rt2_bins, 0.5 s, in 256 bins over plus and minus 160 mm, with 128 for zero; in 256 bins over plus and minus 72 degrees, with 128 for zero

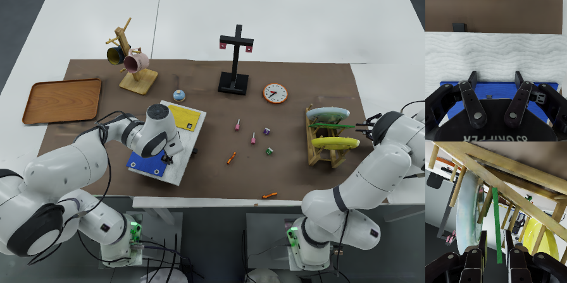R 423 -642 113, 16 96 -22, -93 8 -35, 23. L 288 181 87, -1 0 -100, -96 26 1, 66. Camera -168 -4 1145, 44 1 -90, 2 -100 0

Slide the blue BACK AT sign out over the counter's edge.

0 128 128 128 128 128 128 190 131 139 128 128 128 128 63
